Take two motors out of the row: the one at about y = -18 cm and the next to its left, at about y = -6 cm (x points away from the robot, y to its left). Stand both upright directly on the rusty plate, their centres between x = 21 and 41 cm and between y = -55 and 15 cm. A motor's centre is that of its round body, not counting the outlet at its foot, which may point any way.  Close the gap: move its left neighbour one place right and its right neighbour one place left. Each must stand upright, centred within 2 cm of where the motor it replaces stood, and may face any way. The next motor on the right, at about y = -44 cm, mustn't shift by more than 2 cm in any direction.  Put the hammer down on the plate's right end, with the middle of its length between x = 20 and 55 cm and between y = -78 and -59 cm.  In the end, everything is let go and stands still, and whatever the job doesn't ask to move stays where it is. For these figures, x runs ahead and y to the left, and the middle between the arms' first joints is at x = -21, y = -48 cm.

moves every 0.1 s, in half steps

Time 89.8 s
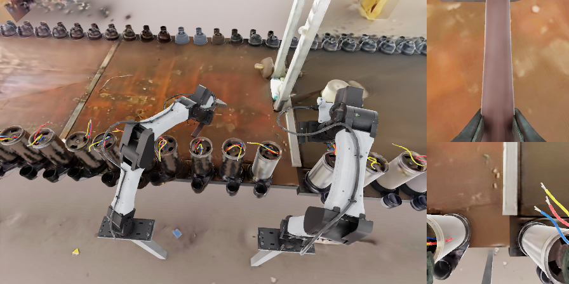C556 R587654359504588547600499494098 L495702421525582551589501454020

L595552483496540500490
L598554477496542500490
L590556477494540503490
L594558471494542503490
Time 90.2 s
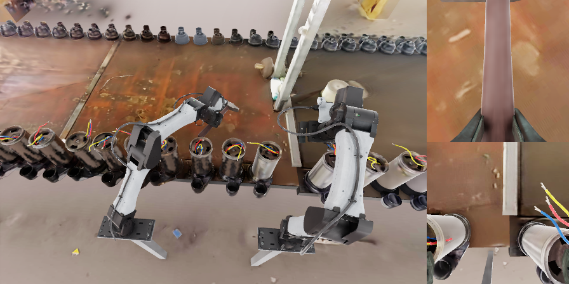C556 R587654359504588547600499494098 L507702418533582547580502440020

L597560463494544501490
L589560463494540501490
L591566459494542501490
L594572455494542501490
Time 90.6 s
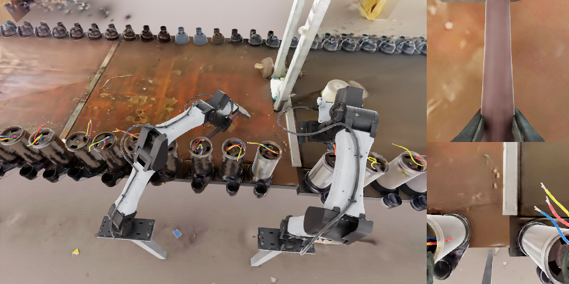C556 R587654359504588547600499494098 L518704413539582541569503427020

L588574456492542501490
L586588452490540501490
L580598448488538503490
L560590458490530501490
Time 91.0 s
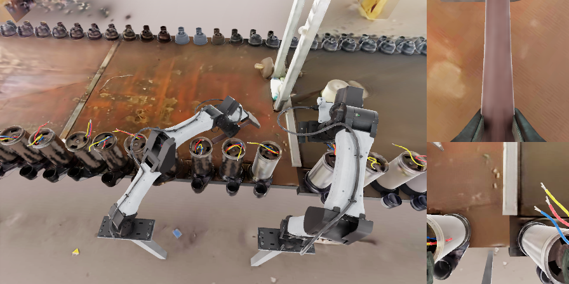C556 R587654359504588547600499494098 L528710407544583534556504417020

L551598461488526503490
L545602464488524503490
L538592472488520501490
L534596473488518501490
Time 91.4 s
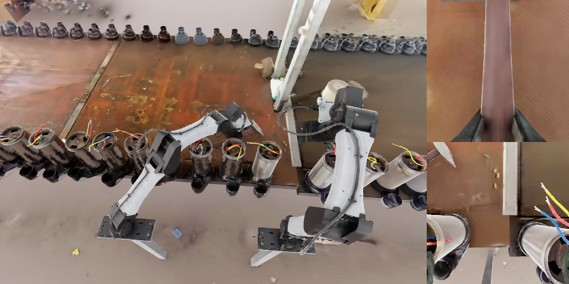C556 R587654359504588547600499494098 L531718403543586529550504414020

L534592473488516499490
L532586473488514499490
L534584473490514497490
L532576477490512497490
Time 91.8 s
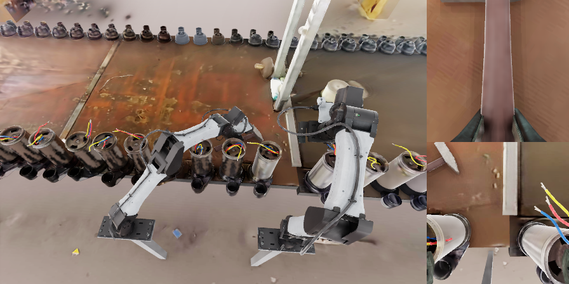C556 R587654359504588547600499494098 L532722401541587526548504412020

L530574479489512495490
L526578477490512497490
L524582478490512499490
L522588474488512499490
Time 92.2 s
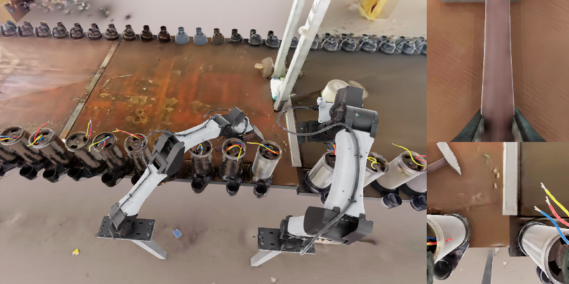C556 R587654359504588547600499494098 L533723401542587526547504412020

L521592472486512501490
L519594470486510501490
L515594470486510503490
L513592471484510503490
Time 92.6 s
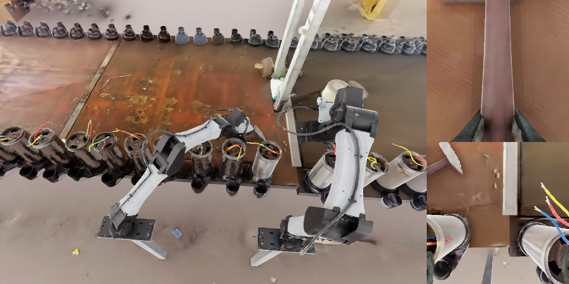C556 R587654359504588547600499494098 L535723401544586527547504412020

L511592471484510503490
L509592471484510503490
L509592469484510505490
L509592469484510505490
L509592471484510505490
L509592471484510505490
L509592469484510505490
L509592469484510505490
L507592469484510505490
L507592469484510505490
L507590469484510505490
L507592469484510505490
L507592469484510505490
L507592469484510505490
L507592469484510505490
L507592469484510505490
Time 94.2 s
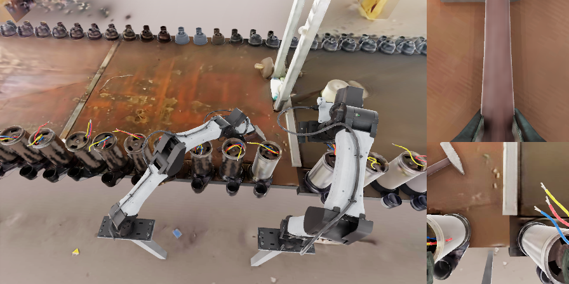C556 R587654359504588547600499494098 L536724401546585526546503411020

L503588470484508505490
L495582470485506509490
L485576469485504513490
L477572470486502517490
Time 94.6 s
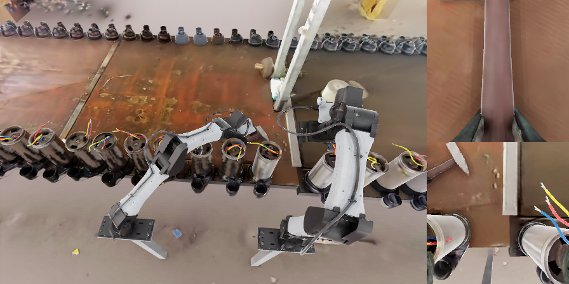C556 R587654359504588547600499494098 L539725401550583525544501410020

L475572470484502518490
L475572470484502518490
L475572470484502518490
L475572470484502518530
L475570470484502518530
L473570470484500518524
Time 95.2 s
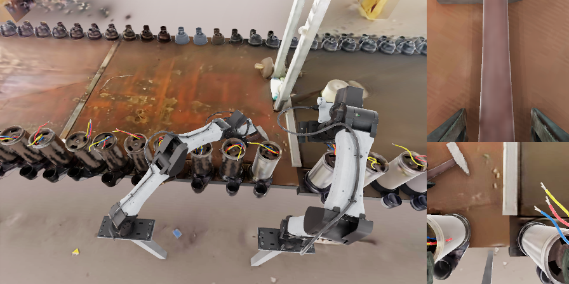C556 R587654359504588547600499494098 L540726401551582525543501410048

L471568471484500520500
L471568473484500520500
L471568473484500520500
L471542475487498515500
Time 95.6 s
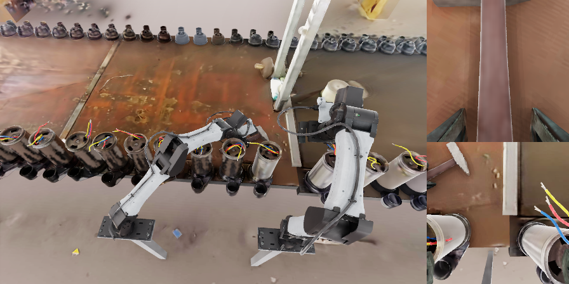C556 R587654359504588547600499494098 L540726401551582525543501409049

L470516477489494513500
L472474481495490509500
L472430483498488502500
L469386487502482498500
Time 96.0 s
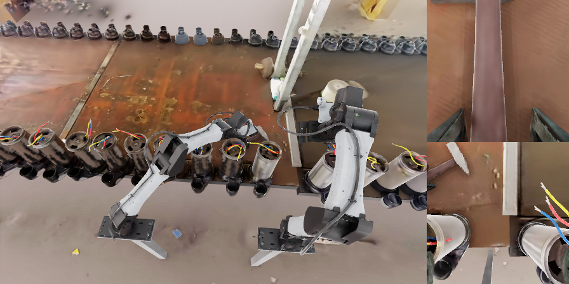C556 R587654359504588547600499494098 L540725399551583524543500410049

L464340497507478491500
L445310513509472489507
L424304521509468489507
L394328524504464498513
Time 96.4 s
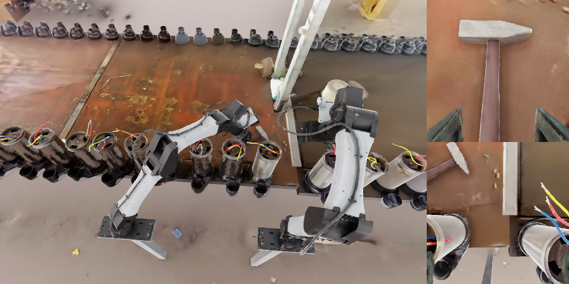C556 R587654359504588547600499494098 L539701399556577531548501412057

L368358527496460504510
L344382527491456511514
L335390522489456513510
L334384510491458513514
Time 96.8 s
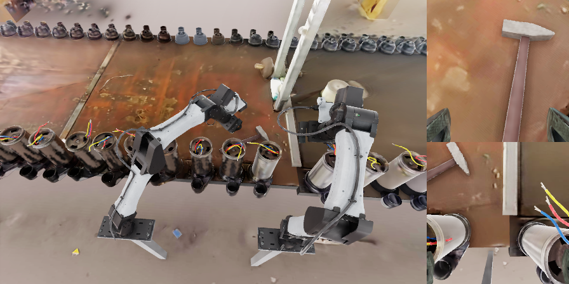C556 R587654359504588547600499494098 L522686403549579537561499420076

L337372497493458511510
L334370486495458509515
L327374478493458509510
L318392467491456509511
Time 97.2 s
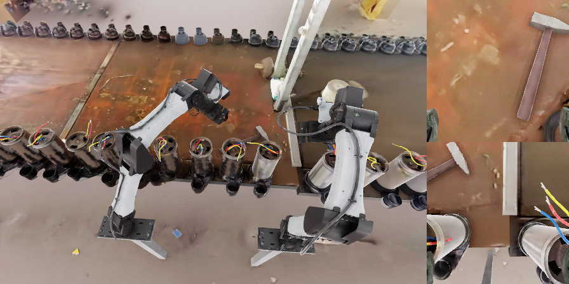C556 R587654359504588547600499494098 L503671404541581541572498431093

L315410459489454511507
L314432447485454513500
L313454435481454514500
L314480425477452516500
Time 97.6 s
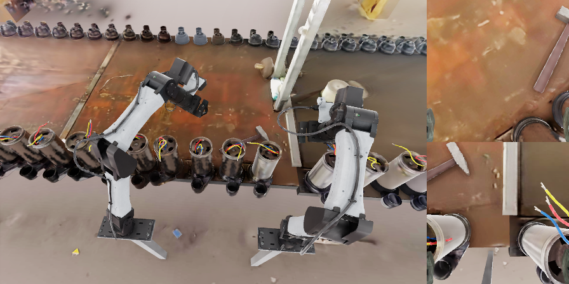C556 R587654359504588547600499494098 L481660399532584544583497444098

L315492417475452516500
L323498408477452516500
L328500402477452514500
L335504391479452514500
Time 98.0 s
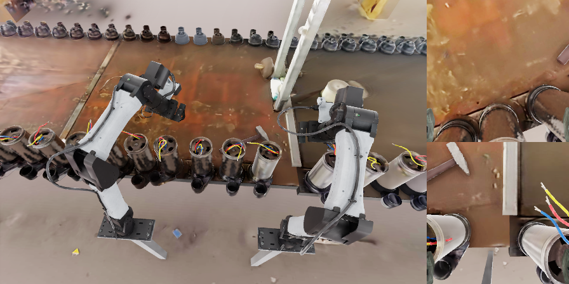C556 R587654359504588547600499494098 L461660391522589541591496459098

L340508384479450514500
L348518378477452514500
L354526375477454514500
L367540384481462512500
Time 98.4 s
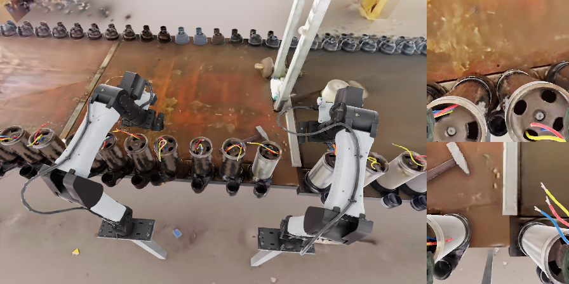C556 R587654359504588547600499494098 L439663375511593536598496481098

L379548393483470512500
L406544414489480509500
L430536434493488509500
L455522454495494509500
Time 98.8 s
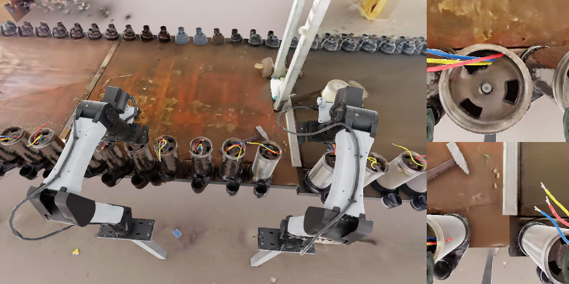C556 R587654359504588547600499494098 L427670365505595531600498490098

L471510469499496506500
L478502476500496504500
L477502474498494504500
L479500472498494504500
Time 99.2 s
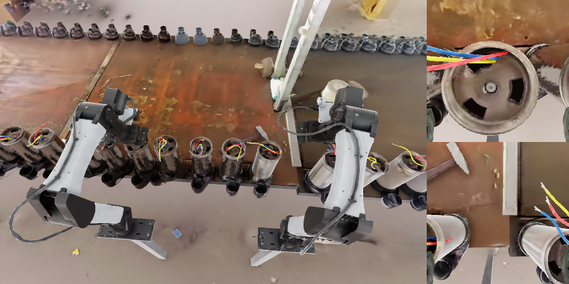C556 R587654359504588547600499494098 L426670365505595532599499490098

L479500472498494504500
L479500472498494504500
L479500472498494504500
L479500472498494504500
L479500472498494504500
L482500476498494504500
L488502481496496504500
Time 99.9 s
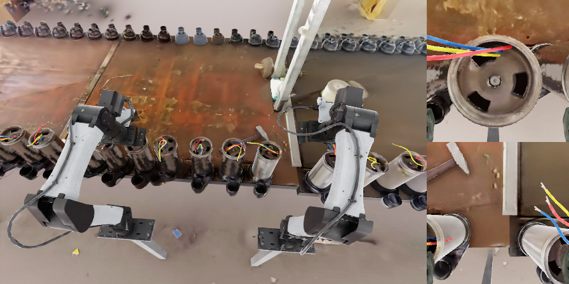C556 R587654359504588547600499494098 L425669364504594534600499491098

L491506485494496503500
L493508487492498503500
L493510487492498503500
L493510487492498503500
L493508487492498503500
L493508487492498503500
L493508487492498503500
L493508489492498503500
L493508489492498503500
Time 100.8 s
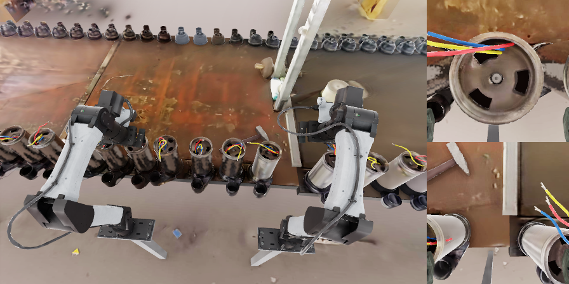C556 R587654359504588547600499494098 L424669363504594533600499491098

L495506490494498503500
L495506490
L495506492
L495506492
L496528496494498505500
L496548498492498505500
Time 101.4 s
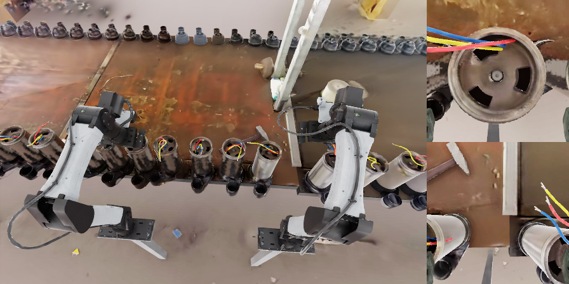C556 R587654359504588547600499494098 L424670363504595532600499491098

L497562508492498505500
L498554520
L499536528
L499530532
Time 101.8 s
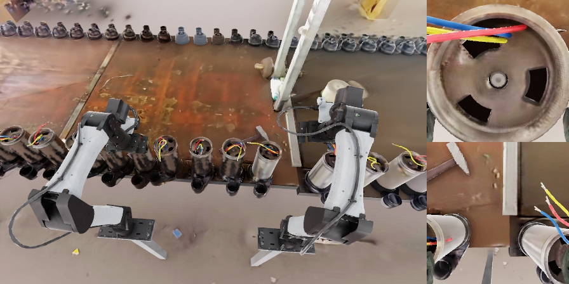C556 R587654359504588547600499494098 L424680362503596527600499492098

L499524534
L499526532
L499524528
L498524526
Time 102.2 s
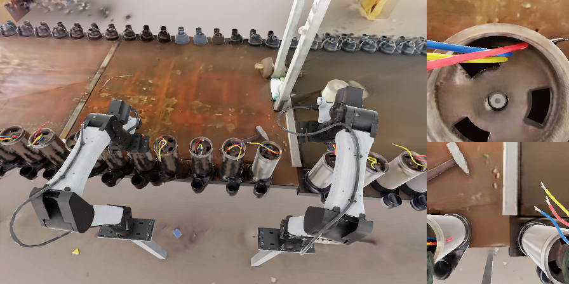C556 R587654359504588547600499494098 L424683365503596529600499491098

L496524526
L496526524
L496526524
L496522520
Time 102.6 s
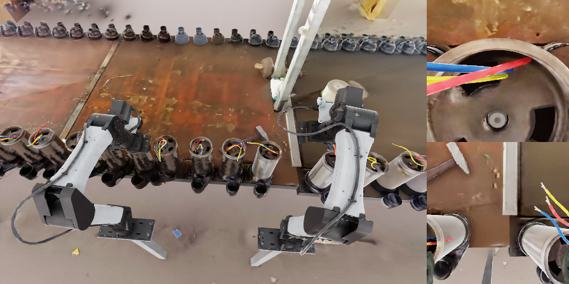C556 R587654359504588547600499494098 L425685367503596529600499491098

L496518518
L495514515
L495514511
L495514511
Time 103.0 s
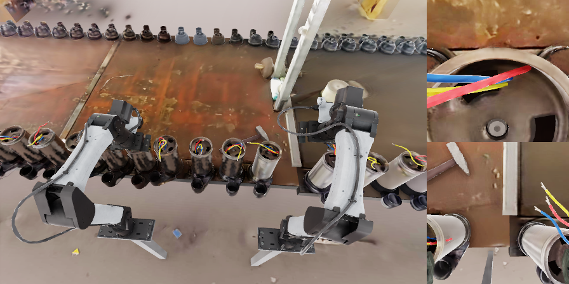C556 R587654359504588547600499494098 L425685368504595530600499491098

L495514509496498504460
L495514509496498504460
L495514509496498502460
L495514509496498502460
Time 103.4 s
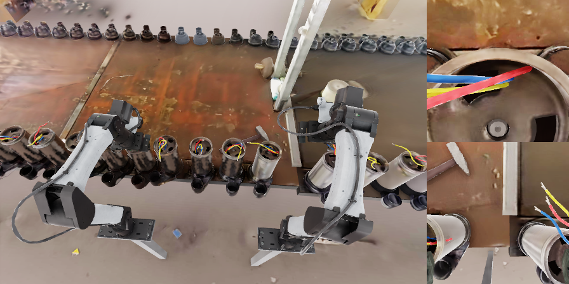C556 R587654359504588547600499494098 L425685368503595530600499492092

L495514509496498502460
L495514509
L495514509
L495514509
L495514509
L497514508
L497514508
L495514509
L495514509
L498486518508498501490
L501456530520498500490
L505450550524498500490
L507442572528498499490
L508436588532498499490
L512430601536498499490
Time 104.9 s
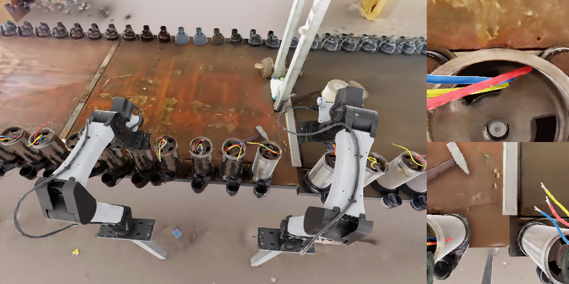C556 R587654359504588547600499494098 L425685370503596528600500492092

L514426611538500498490
L517426621540500496490
L521424633542500496490
L521426641542500496490
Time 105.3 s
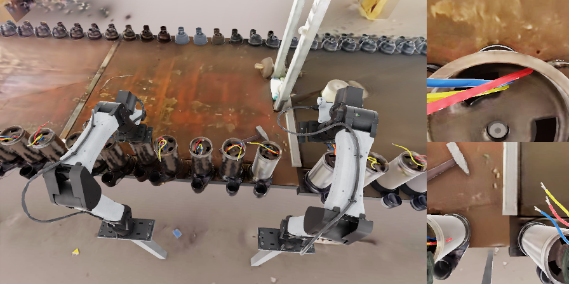C556 R587654359504588547600499494098 L426685378502597526600500492092

L520424623544500496490
L523418634546500496490
L522418625542500496490
L525418636548500495490
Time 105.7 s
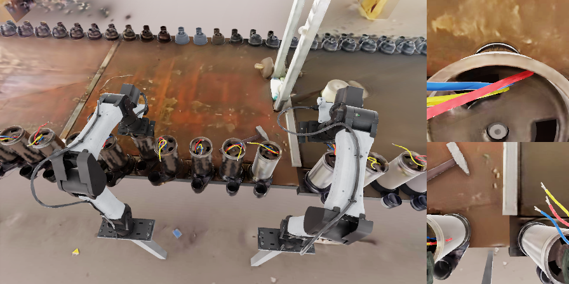C556 R587654359504588547600499494098 L427685384502597524600500492092

L527416638548500495490
L523416616546498496490
L526420622546498496490
L528418626546500496490
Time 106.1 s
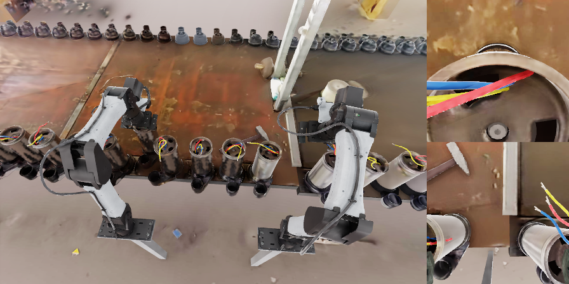C556 R587654359504588547600499494098 L428685393502597525600500492092

L531416640544500496490
L530416626546500494490
L532420624548500494490
L531418614546500494490
